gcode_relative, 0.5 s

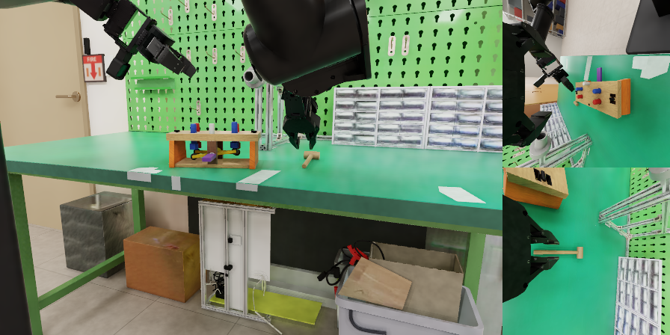R 582 -193 65, 73 10 -67, 14 -99 0, 28. L 458 69 235, 25 -72 -64, 95 32 0, 108. Camera -280 -426 172, 90 40 -19, 41 -91 0

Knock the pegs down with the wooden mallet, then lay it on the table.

T1 G91 G1 X4.6 Y-5.0 Z-7.9 A-0.2 B0.7 C-0.7 S29.8
T2 G91 G1 X0.0 Y0.0 Z0.0 A0.0 B0.0 C0.0 S108.2
